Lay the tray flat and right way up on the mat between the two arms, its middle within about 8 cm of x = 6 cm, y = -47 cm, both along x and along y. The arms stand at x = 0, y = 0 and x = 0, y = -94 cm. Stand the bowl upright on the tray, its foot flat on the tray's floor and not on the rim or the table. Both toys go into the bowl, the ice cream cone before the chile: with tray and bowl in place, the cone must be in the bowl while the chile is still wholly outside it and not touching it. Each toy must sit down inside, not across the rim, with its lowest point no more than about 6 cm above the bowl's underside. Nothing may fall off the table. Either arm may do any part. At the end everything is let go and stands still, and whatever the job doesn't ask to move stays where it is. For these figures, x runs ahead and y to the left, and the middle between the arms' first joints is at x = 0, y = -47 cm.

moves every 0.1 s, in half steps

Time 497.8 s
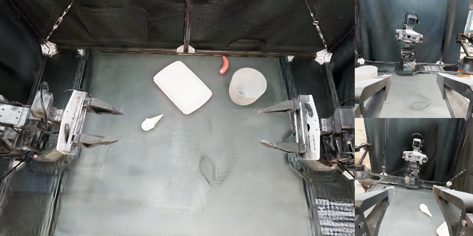C569 R549619290400494500499513401061 L468621291600498493508506600062

L517502509509496510484
L533504519518494519484
L555510531527492530491
L567514541535490536500
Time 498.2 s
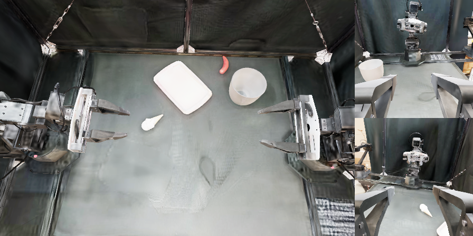C569 R549619290400494500499513401061 L474624294599512496505495600047

L573526553540492544500
L574530557542494549500
L571536566539498551500
L568540568534500553500
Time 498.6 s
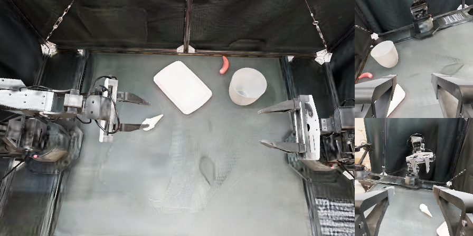C569 R549619290400494500499513401061 L485633303590543505510469595047

L560544572527500554500
L556544573527504554500
L547548579529510555500
L541550581524512556500
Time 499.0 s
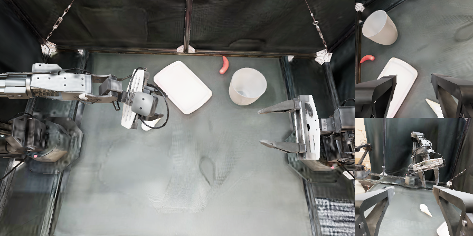C569 R549619290400494500499513401061 L494645316569572511528460587047

L532554582519516556500
L524556583516518556500
L514558584510520556500
L507558585506522557500
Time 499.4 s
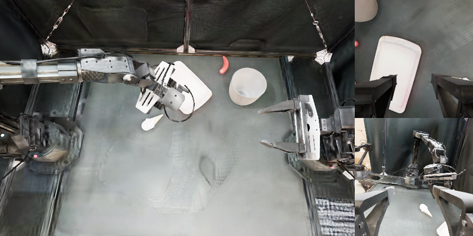C569 R549619290400494500499513401061 L497660329539592510555468577047

L499558582499524555500
L492560580493524552500
L488560567492520542500
L487562557491516535500
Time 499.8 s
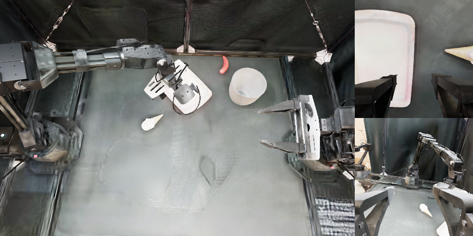C569 R549619290400494500499513401061 L494675341507600502573493568047

L492552539493512522500
L497542530495508513500
L502522517
L505510512
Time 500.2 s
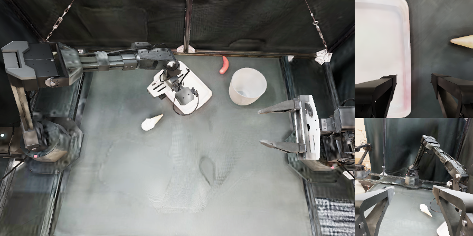C569 R549619290400494500499513401061 L492686344497600498577504564047

L508492509
L507484507
L505480506
L505480506
L503480506
L503480506
L503482506
L503480506
L503480506
L503482506
L504480504
L506480503
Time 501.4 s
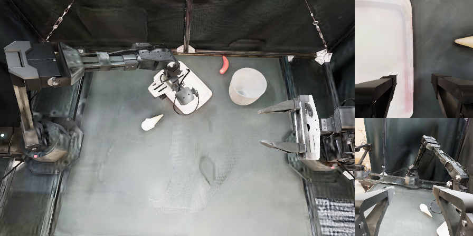C569 R549619290400494500499513401061 L493687345497600498577503564047

L503482503
L503482503
L503482503
L506480503
L506480503
L503484503
L503484503
L503486503
L503486503
L503486500
L504486502
L503486500
L503486500
L503502500
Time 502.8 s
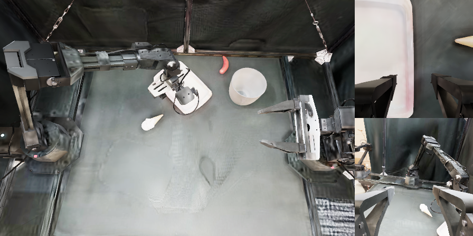C569 R549619290400494500499513401061 L493686345498600499577503564047

L503516500
L499530501
L496540498500502500500
L493536498
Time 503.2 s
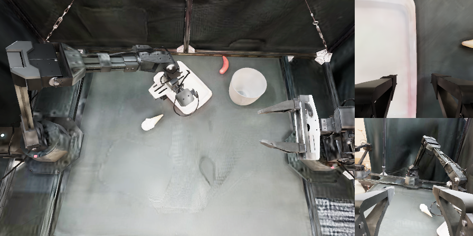C569 R549619290400494500499513401061 L493690346500600499577500563047

L493528498
L494514500499500501460
L494508500499500501460
L493508498497500503467
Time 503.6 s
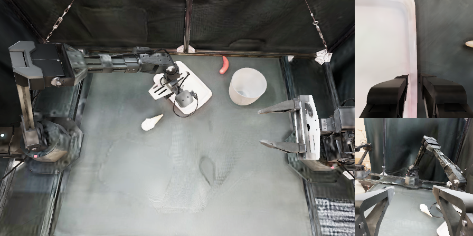C569 R549619290400494500499513401061 L493692346500600499578500563012

L496506498499498501486
L494506497500500503490
L493506495500500503490
L494506497500500503490
L494484497504500496490
L494460497510500488490
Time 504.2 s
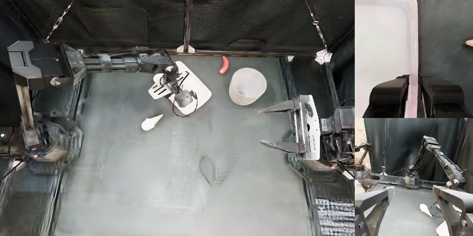C569 R549619290400494500499513401061 L493692346501600501578498563010

L499432499517500480490
L503416497521500476490
L506426495517500480491
L505444493512500484491
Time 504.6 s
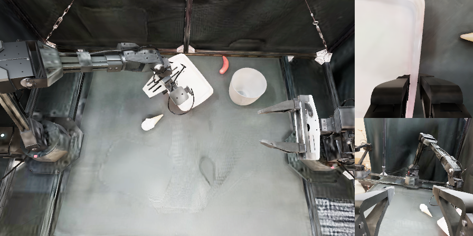C569 R549619290400494500499513401061 L493681347513599511577483562009

L502468493508500490492
L502482493503500494492
L502492493
L502492493
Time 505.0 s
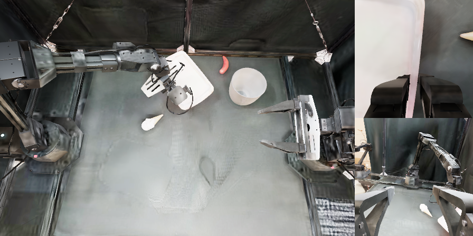C569 R549619290400494500499513401061 L493678347515598512576480562009

L503492494
L502492493
L503492492
L502492493
L503492494
L502492493
L502494493
L503494494
L503496494
L503496494
L503494494
L502496496
L502496496
L502496496
L502498496
L502496496
L502496496
L502496496
L502496496
L502496496
L502496496
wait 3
L503504470499512501492
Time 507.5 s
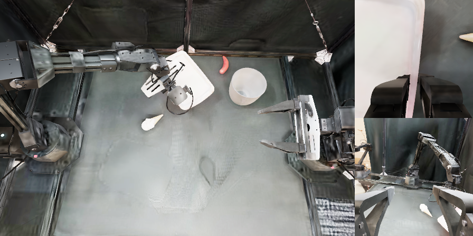C569 R549619290400494500499513401061 L493678346516598512576480561009

L507506442498524504492
L514510409497540506492
L519512390497550506492
L520516376497556506492
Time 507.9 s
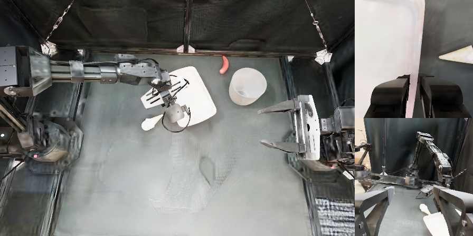C569 R549619290400494500499513401061 L495679331515599507589483542009

L517522371495560507492
L515532383495554507492
L512542400495546507492
L505554431497532506492
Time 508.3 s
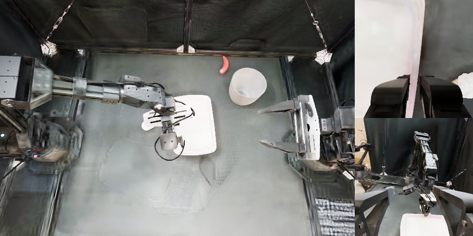C569 R549619290400494500499513401061 L498683311514599500598486512009

L499562452497522506492
L497558476498512504492
L495554491498506504492
L494542497
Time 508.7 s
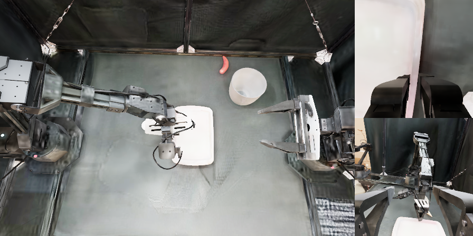C569 R549619290400494500499513401061 L499690306514599498599486506009

L493534498
L493526501501500504528
L496520501501500504528
L494516500501502504521
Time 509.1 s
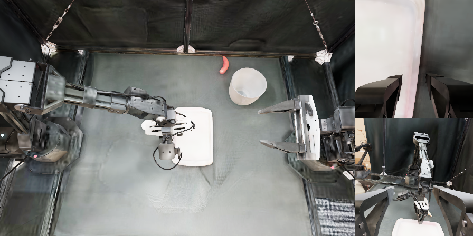C569 R549619290400494500499513401061 L499692307514599499599486505033

L493516498
L496514498
L494514500
L494490500498498504500
L496466501
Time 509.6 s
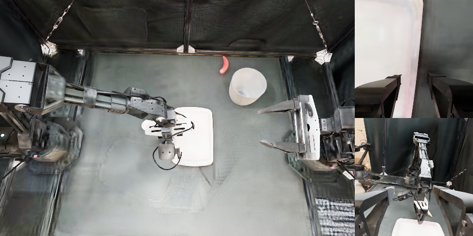C569 R549619290400494500499513401061 L498691306512599498599488505035

L496444504497486500500
L500430506496474496500
L497440511496460493526
L491454514493450493526
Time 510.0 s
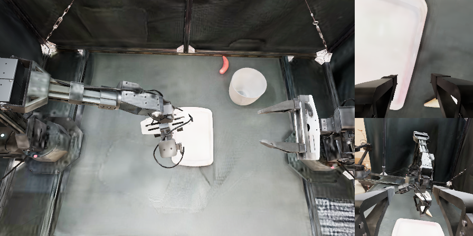C569 R549619290400494500499513401061 L496682306513599498597487519045

R489508515505506487481 L487470515493442493515
R480518529511512476481 L476484519492436494500
R471526551516518464489 L474490519492434494500
R469536564518520457500 L472494520492434494500
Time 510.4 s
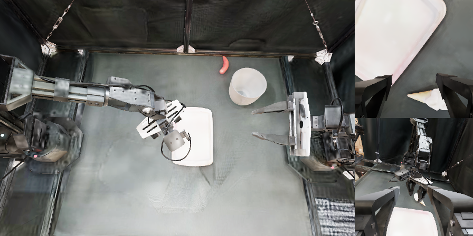C569 R546624295401510507495521402043 L493677308519598500579484560060

R475542574518522448500 L472492520492434494500
R481548580520520441500 L474494521492434494500
R492548583516518437500 L474494521492434494500
R502548582513516437500 L474494521492434494500
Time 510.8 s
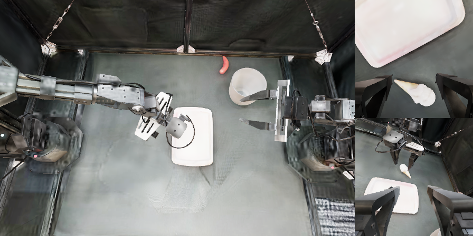C569 R544635308413544521495534406043 L489675310523597504546486588060

R515548579504514436500 L474492521493436493500
R523542576503512435500 L474494521493436493500
R535538571497508435500 L474494521492436494500
R544534566496506436500 L474494521492434494500
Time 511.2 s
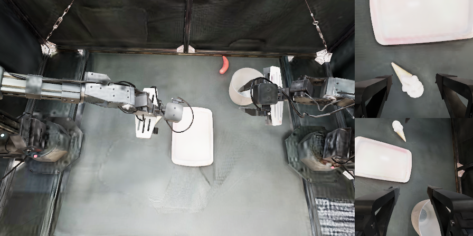C569 R549645321440576526505536407043 L484672312526596508506490599060

R552528561489504437500 L472496523493434495500
R558522555484502438500 L471496521493436495500
R564514547479500441500 L471498521493436495500
R568508539473498444500 L472498523493436495500
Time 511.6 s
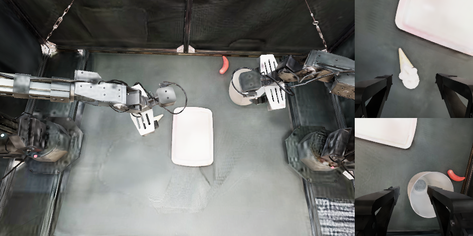C569 R560651330475595517517521404043 L480670314526596514464496593060

R559512530473498452500 L475514520493446498500
R551518524473498462500 L478528517494454500500
R535526514480496475500 L485542516499468501500
R524528508487498485500 L488548514500478503500
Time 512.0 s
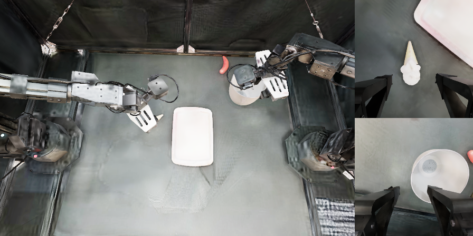C569 R569657333498600502522502402043 L477672316524596517440501580060

R510524505493500495500 L492550512500490503500
R504520502 L492548510
R503512497 L494536508
R503504497 L494524508503500506500
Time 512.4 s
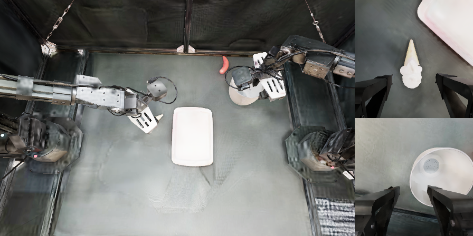C569 R569660334499600500521500402043 L477677316524595517438502578060

R503498497 L494518508503500506500
R503498497 L495518510
R503496497 L495518507
R503496497 L495516507
R503496497 L495516507
R503496497 L497516506
R503496497 L495516507
R503496497 L497516506
R503496497 L495516507
R503496497 L495516507
R503496497 L497516506
R503496497 L495516507
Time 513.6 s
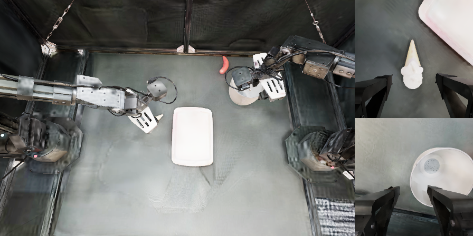C569 R569661334499600500521500402043 L477677316524595518438501578060

R501496499 L495516507
R503494500 L497516506
R503496500 L494516505
R503496500 L495516507
R500496500 L495516507
L497516506
L495516507
R503496500 L494516505
R500496500 L497516506
L497516506
L495516507
R503516500 L495514507
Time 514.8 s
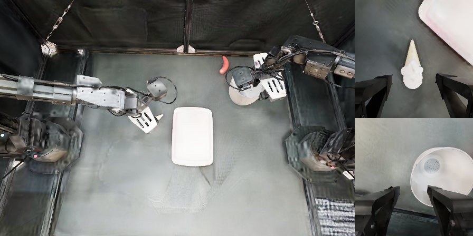C569 R569661334499600499521500402043 L476677316524595518438501578060

R503534497 L497516506
R504550499 L495514507
R504560499 L495516507
R503556500 L495516507
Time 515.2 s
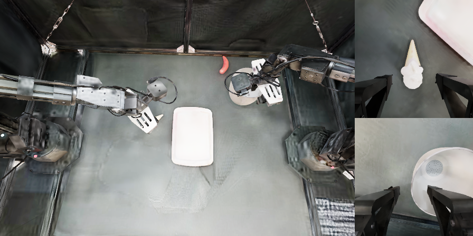C569 R570668333498600500521500402043 L476677316524595518438501578060

R503550500 L496516504
R500534500 L497516506
R501526499 L495516507
R501514499499498499460 L495514507
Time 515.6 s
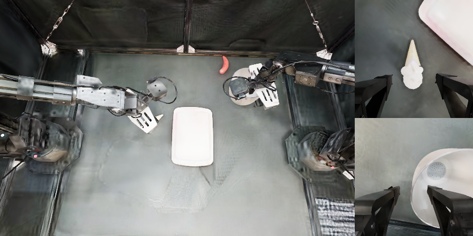C569 R570673333498600500521500402043 L476677316524595518438501578060

R501508499499500499460 L495516507
R500506500499500499472 L495516507
R500506500500500497492 L497514506
R500506500 L496516504
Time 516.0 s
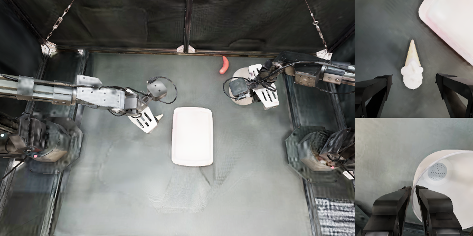C569 R570674333498600500522500402005 L476677316524595518438501578060

R501506501 L495514507
R501504501 L495516507
R501486501501500499496 L495516507
R499466501504500499496 L497514506
R497446503507500502496 L495516507
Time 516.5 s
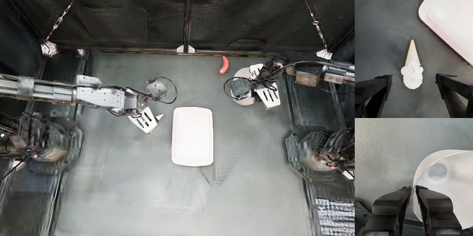C569 R571672333500600500521500402005 L476677316524595518438501578060

R488432508510500505496 L495516507
R488442508510498505496 L496516504
R488454505508498503496 L494516505
R490470504506500503496 L495516507
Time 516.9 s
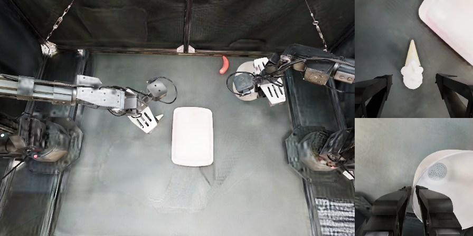C569 R571664333499600503522503402005 L476677316524595518438501578060

R490480504 L495516507
R490486504 L497516506
R490488504 L497516506
R488488505 L497514506
R490488504 L497514506
R491488505 L497514506
R490488504 L497516506
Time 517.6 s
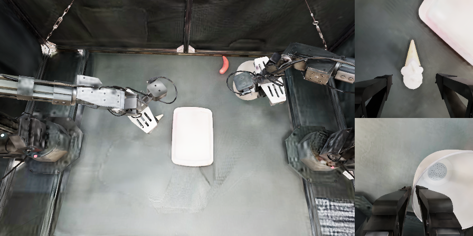C569 R571664333499600503521503402005 L476677316524595518438501578060

R488488505 L495516507
R491488505 L498510504
R491490505 L498510504
R491488505 L497510506
R491490505 L498508504
R491490505 L498508504
R491490505 L497510503
R491490505 L498510504
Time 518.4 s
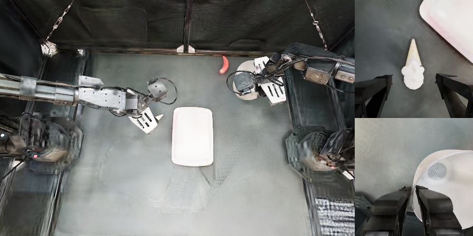C569 R571663333499600503521503402005 L476678317523596518438500578060

R491490505 L498506504
R491490505 L498506504
R493494501 L497506503
R496498498 L498506504
